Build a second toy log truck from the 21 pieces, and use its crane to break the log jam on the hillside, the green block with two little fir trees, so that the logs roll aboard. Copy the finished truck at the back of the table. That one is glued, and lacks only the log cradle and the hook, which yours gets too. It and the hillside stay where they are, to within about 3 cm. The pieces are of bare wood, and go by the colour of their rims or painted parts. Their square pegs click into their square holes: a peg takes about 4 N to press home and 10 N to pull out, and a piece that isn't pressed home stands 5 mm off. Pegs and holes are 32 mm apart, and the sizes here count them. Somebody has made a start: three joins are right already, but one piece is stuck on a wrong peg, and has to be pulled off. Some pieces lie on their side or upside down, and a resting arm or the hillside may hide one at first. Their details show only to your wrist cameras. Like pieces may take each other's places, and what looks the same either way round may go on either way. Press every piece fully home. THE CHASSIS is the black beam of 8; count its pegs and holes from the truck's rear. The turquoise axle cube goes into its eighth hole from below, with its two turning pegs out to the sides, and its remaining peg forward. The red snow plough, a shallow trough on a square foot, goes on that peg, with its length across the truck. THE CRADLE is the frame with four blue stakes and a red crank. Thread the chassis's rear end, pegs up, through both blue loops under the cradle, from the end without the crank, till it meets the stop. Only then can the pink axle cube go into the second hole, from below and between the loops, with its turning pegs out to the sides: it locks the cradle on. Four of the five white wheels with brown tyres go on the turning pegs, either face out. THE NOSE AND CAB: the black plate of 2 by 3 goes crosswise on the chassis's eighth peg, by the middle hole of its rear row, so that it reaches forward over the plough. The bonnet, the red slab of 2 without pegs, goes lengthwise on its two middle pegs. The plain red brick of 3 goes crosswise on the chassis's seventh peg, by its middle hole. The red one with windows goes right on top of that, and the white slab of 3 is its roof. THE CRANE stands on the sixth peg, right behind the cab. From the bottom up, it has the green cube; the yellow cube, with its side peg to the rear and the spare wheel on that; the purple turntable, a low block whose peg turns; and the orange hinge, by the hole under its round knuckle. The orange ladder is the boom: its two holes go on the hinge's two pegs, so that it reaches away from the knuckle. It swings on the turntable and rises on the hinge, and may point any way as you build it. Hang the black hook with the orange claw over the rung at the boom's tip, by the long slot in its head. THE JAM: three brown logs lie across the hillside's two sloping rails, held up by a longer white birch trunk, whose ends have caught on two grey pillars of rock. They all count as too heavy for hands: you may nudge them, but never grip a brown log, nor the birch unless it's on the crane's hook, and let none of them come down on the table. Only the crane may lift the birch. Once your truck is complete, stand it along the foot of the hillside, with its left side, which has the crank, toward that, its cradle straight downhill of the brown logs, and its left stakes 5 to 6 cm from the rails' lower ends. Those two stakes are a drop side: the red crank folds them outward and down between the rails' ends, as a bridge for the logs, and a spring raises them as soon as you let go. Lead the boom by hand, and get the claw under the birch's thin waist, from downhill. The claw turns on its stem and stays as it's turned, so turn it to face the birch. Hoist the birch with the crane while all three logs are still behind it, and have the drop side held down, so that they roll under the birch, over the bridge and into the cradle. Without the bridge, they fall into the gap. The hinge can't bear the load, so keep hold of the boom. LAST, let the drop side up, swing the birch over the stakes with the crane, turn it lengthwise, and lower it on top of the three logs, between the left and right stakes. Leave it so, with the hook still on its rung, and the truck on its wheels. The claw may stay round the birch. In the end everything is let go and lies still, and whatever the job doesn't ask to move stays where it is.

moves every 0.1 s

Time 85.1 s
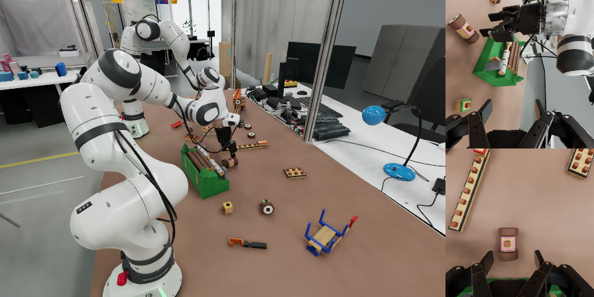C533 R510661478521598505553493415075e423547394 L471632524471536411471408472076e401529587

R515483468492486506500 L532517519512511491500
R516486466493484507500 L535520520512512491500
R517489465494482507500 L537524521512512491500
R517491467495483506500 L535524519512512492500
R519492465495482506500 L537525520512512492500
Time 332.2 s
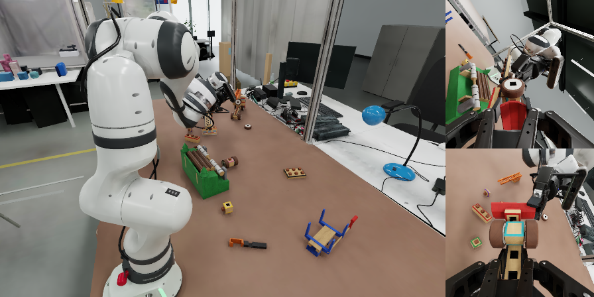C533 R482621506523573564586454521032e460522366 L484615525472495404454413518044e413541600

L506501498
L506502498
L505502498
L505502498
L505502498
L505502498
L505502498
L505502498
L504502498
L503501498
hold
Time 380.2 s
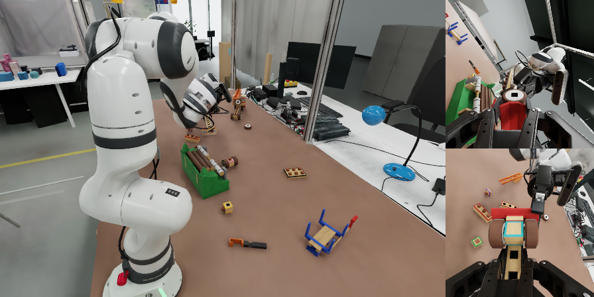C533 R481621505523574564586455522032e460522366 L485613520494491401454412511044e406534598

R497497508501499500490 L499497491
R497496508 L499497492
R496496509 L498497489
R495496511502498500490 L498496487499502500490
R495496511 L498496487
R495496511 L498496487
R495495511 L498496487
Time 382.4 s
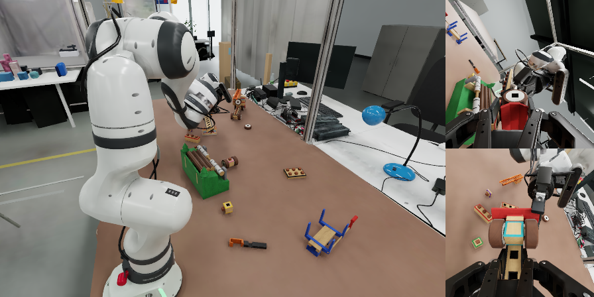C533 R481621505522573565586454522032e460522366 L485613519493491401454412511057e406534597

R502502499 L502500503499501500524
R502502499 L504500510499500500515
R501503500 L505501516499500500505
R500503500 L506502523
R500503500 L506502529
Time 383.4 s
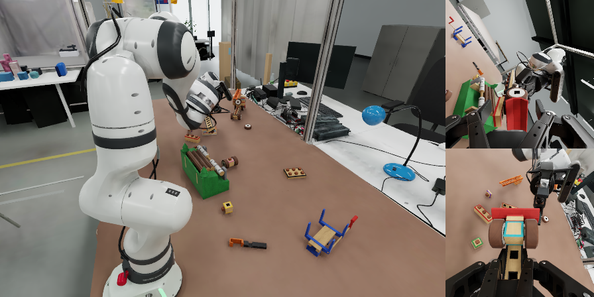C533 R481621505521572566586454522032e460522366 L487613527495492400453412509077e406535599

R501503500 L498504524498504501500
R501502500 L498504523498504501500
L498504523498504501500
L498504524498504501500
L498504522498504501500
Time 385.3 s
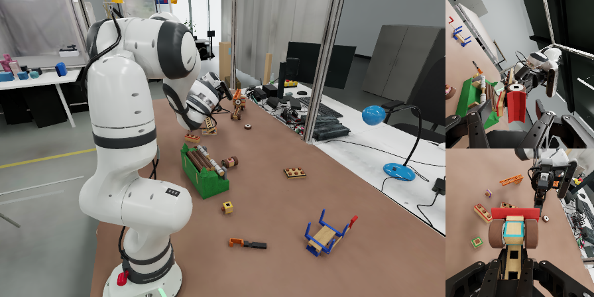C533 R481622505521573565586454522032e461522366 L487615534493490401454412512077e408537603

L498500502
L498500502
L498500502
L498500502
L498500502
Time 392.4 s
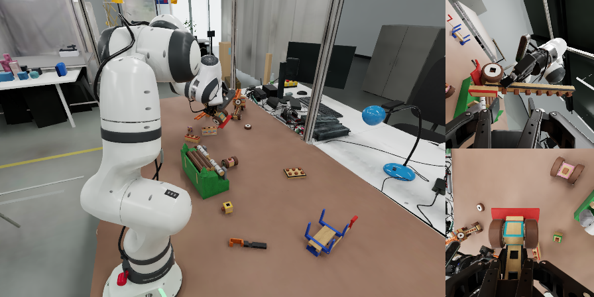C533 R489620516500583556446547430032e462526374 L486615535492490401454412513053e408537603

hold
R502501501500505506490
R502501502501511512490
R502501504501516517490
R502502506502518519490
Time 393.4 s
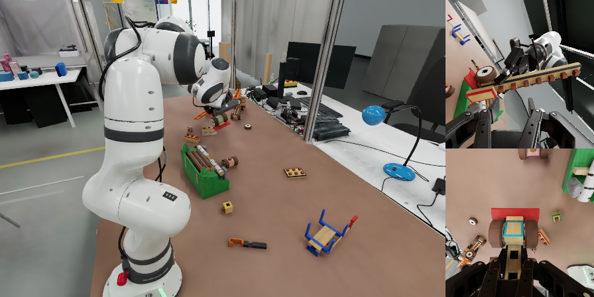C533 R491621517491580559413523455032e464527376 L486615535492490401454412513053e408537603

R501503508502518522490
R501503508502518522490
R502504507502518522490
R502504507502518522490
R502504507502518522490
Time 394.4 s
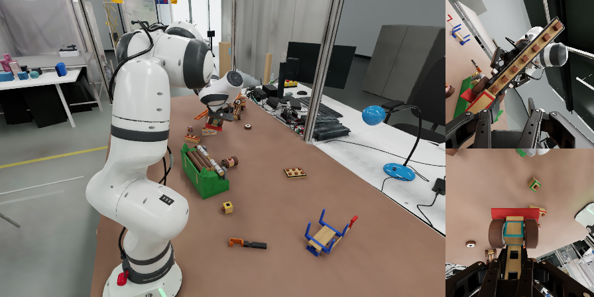C533 R492623521477569569404471497032e469530378 L486615535492490401454412513053e408537603

R503507507502517523490
R503507506502515520490
R504507505502513517490
R503505504501509512490
R502504503501507509490
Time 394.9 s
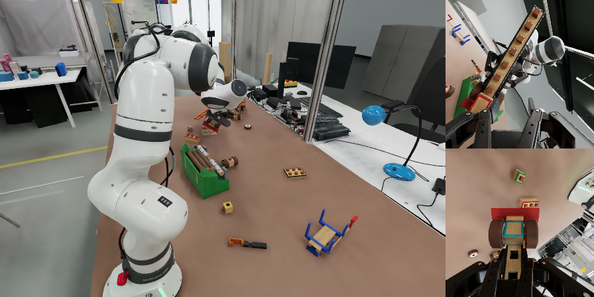C533 R493625522474562574413452511032e471531380 L486615535492490401454412513053e408537603

R502503502501505506490
R501502502501504504490
R501502501500503503490 L505499499499499497500
R501502501 L509498498498498494500
R501502500 L517497497497496488500
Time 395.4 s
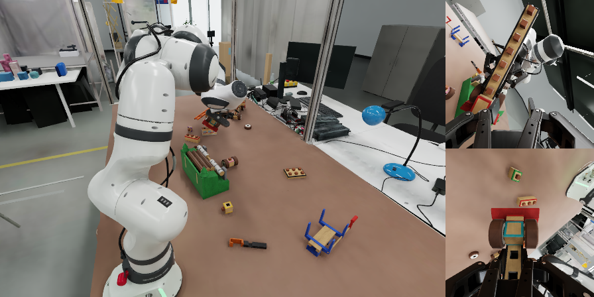C533 R493625523474561575415448513032e472531380 L487614534492489401451414513053e408538603

R501503500 L524496495495495483500
R501503500 L530496494494494480500
R501504500 L534498494494493479500
R502504500 L529501495495495485500
R502504499 L528503496495495486500
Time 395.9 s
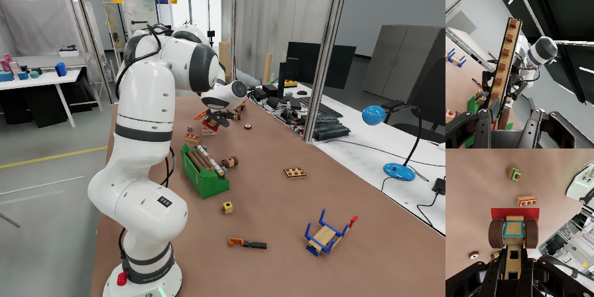C533 R493625523474561575415448513032e472531380 L493611533495486401432428514053e410539604

R502503499 L527504497495496488500
R502503499 L527504497495496488500
R502503499 L525504497496496490500
R502503499 L523504497496496491500
R502503499 L522504497496497492500
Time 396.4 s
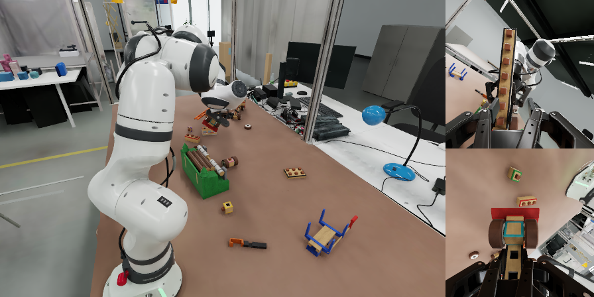C533 R493625523474561575416448513032e472531380 L497610532497482402422439514053e412542604

R501503500 L521504497497497492500
R501502500 L520504497497497493500
R501502500 L519504497497497494500
L517505497498498497500
L515506498
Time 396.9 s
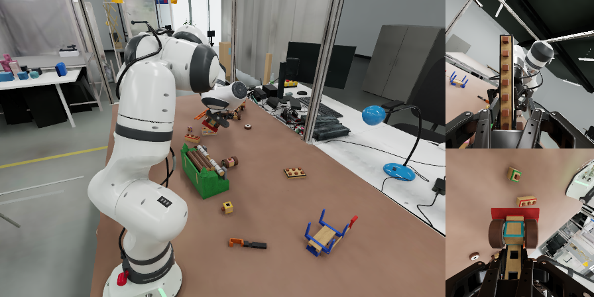C533 R493626523474561575416447514032e472532380 L500610531497480402417445514053e413543605

L513506498
L512506498
L512506498
L512506498
L512506498
L512507498
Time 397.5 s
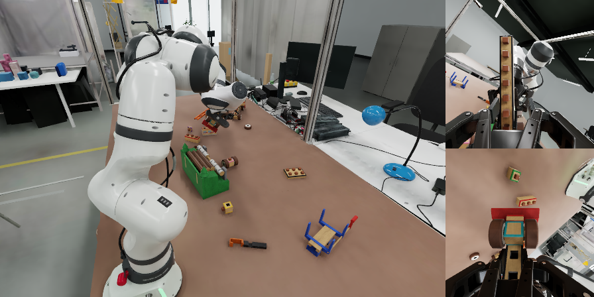C533 R493626523474561575417447514032e472532380 L500610531497480402417446514053e414544605

L512507498
L510506498
L509505498
L508504498
L507504498
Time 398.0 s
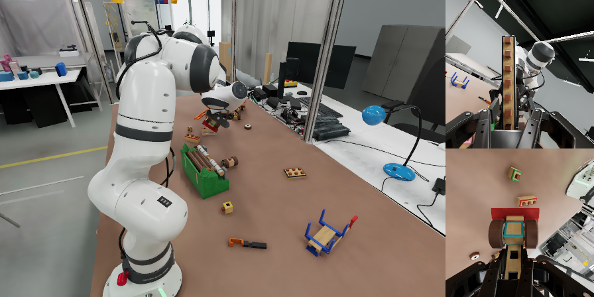C533 R494626523474561575416447514032e472532380 L501610531497480402417446513053e415545605

L507504498
L507504498
L507504498
L507504498
L506504498
L505503498
L503502499
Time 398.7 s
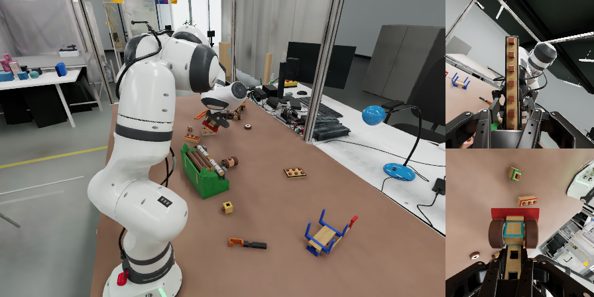C533 R493626523475561575416448514032e472532380 L503611531498479402417446513053e416546605

hold
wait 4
L500501498
L501502496500502500500
L501504494
L502505493499503501500
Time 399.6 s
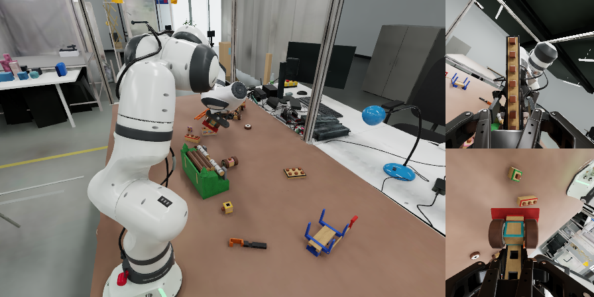C533 R493626523475561575416448514032e472532380 L504612530497479402417446514053e416547605

L502505494499503501500
L501504496
L500501492
L499498487
L498496482
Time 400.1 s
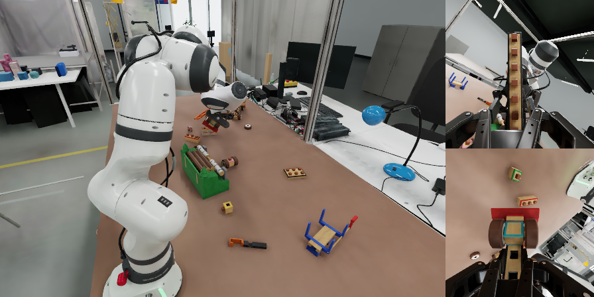C533 R493626523475561575416448514032e472532380 L504613527496478403417446516053e418548604

L499495480
L499496483
L499496487
L499496490
L499496491
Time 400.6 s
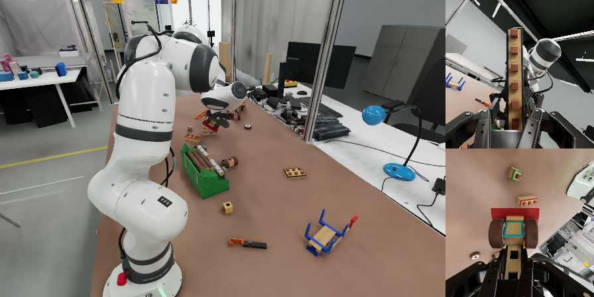C533 R493626523475561575416448514032e472532380 L504612521495478403417446517053e419548602

L498496493
L498496492
L498496492
L497496492
L497496493
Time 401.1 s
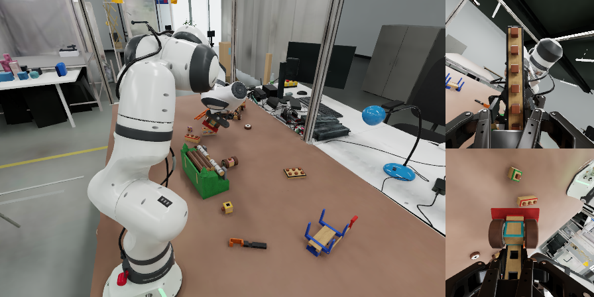C533 R493626523475561575416448514032e472532380 L504611518495477403417446517053e419548602

L497497495
L497497497
L497498499
L497498499
L497497499
L497497499
L497497499
L497497499
L497497499
L497497499
L497498500
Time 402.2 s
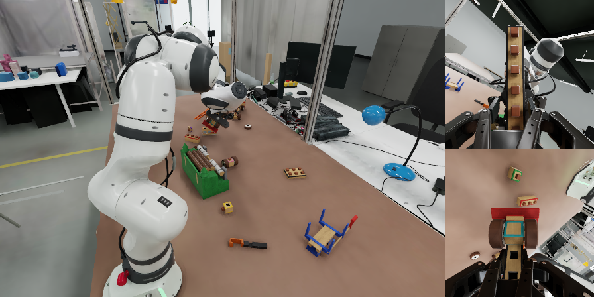C533 R493626523475561575416448514032e472532380 L504611517495477403417446517053e419548601

L496498500
L497499501
L497500501
L498500501
L498500501
L499500502
L499500502
L499500502
L499499502
L499499502
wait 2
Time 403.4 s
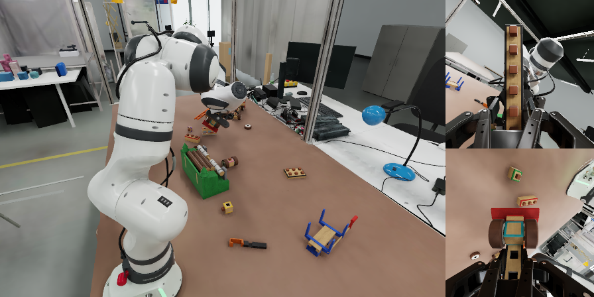C533 R493626523475561575416448514032e472532380 L504610517495478403418446516053e418547601

hold
L499500501500500500460
L499500501500500500460
L500500500500500500460
L500500500500500500461
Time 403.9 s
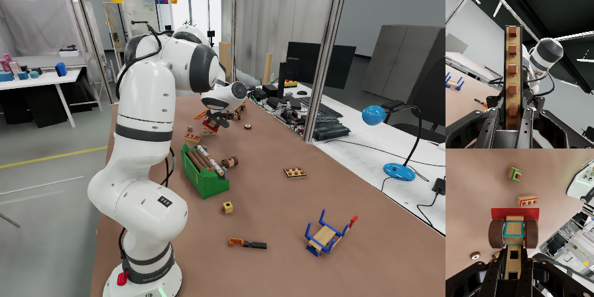C533 R494626523475561575416448514032e472532380 L503610518495478403418445516032e418547601

L500500499500500500468
L500500499500500500468
L500500499500500500468
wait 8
R500500500501500500514
R500500500501500500508
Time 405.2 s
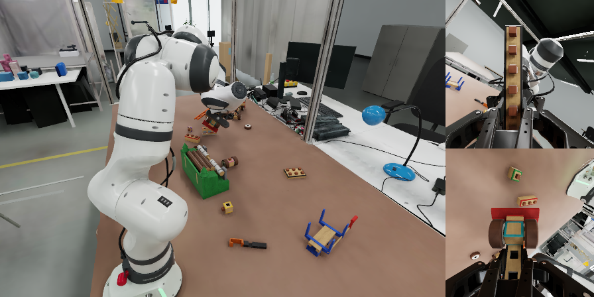C533 R493626523475561575416447514035e472532380 L504611518495478403418445516032e418547601

R500500500500500499508
hold
L500498502
R500502498 L500498503
R501503497 L500499503
R501503497 L500498503
R501503497 L500498503
R501503497 L500498503
R501503497 L500498503
R501503497 L500499503
R501503497 L500499503
R502500494 L500499502
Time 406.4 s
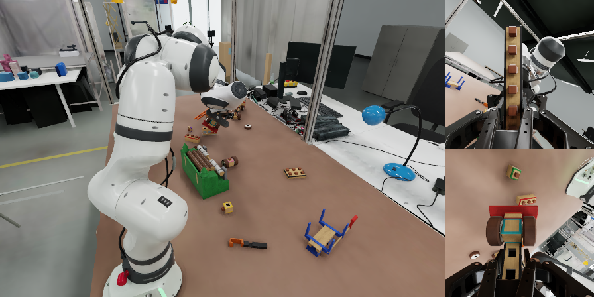C533 R493625523475560576416447514039e472532380 L504611517496479402418445516032e418547601

R502498491 L500499502
R503493486
R505489481
R507482474
R509477468
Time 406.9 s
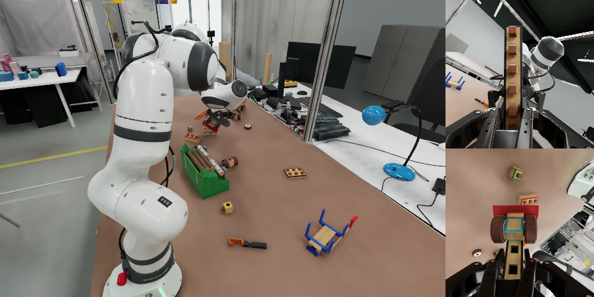C533 R495623521476561576415449515039e471530378 L504611517496479402418445516032e418547601

R507476465
R505477465
R501484472500498502500
R498491479499498502500
R496496485499498503500
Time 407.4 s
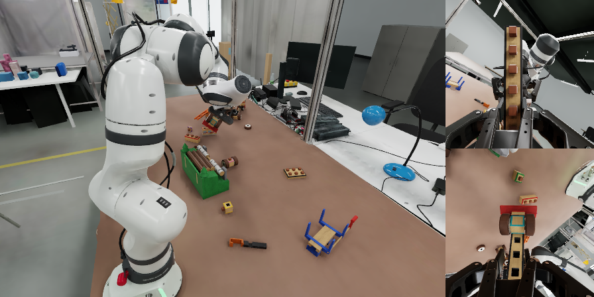C533 R498617514477561576415450514039e469526372 L503610518496478403418445516032e418547601

R496498489499498502500
R497498491
R498498492
R498497493
R498497493
R498497493
R498497493
R498497493
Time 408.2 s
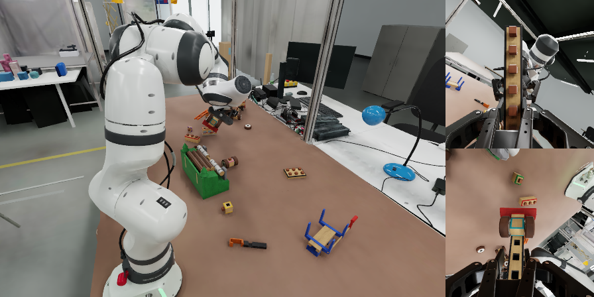C533 R497617513476561576415449514039e468525371 L503610518495478403418445516032e418547601

R499497493
R499497495
R499498497
R499499499
hold
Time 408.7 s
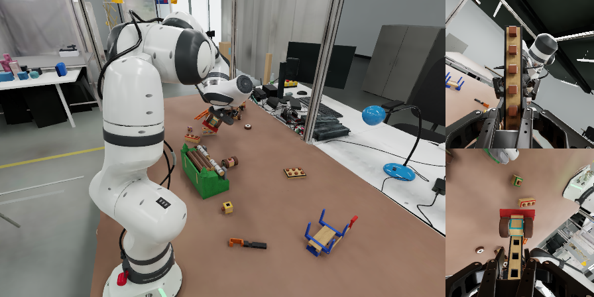C533 R497616511475561575415449513039e468525370 L503610518495478403418445516032e418547601

hold
hold
hold
R504496494501497499516
R509491486501493498516
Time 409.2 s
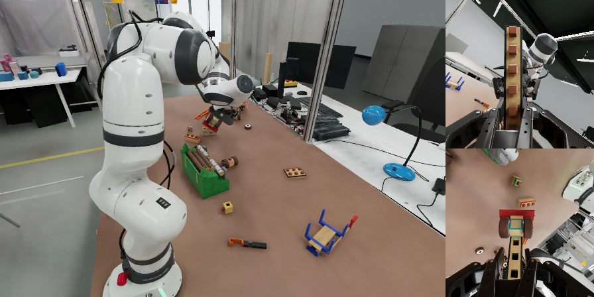C533 R497616511474561575415448512046e468524369 L503610518495478403418445516032e418547601

R517487475502487495514
R524484466503483493500
R523486467503485493500
R523490465503483492500
R521494464504482491500
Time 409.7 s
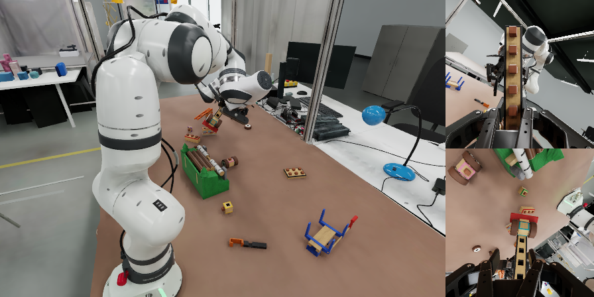C533 R506612499464562570412453496056e470522364 L503610518495478403418445516032e418547601

R517497471504484492500
R520498469504483492500
R521499468504481491500
R519499473504483492500
R523498474505483492500
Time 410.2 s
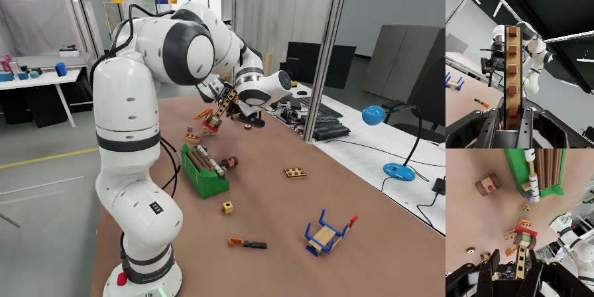C533 R513612485455564562411460477056e472522360 L503610518495478403418445516032e418547601

R525498474506481491500
R523498480505483492500
R526499479506482492500
R528502478506481492500
R526503483505483493500
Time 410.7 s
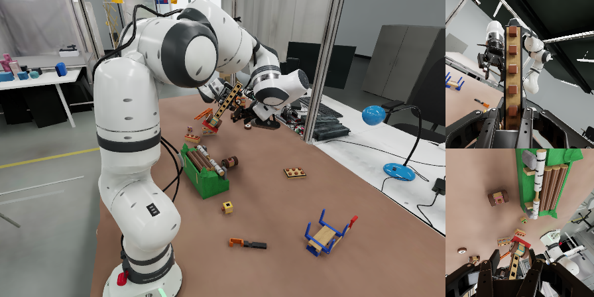C533 R519612471448566553416468457056e475522358 L504610518495478403418445516032e418547601

R530506482505482492500
R532508480506480492500
R529507485506482493500
R531509483506482493500
R532510481506480492500
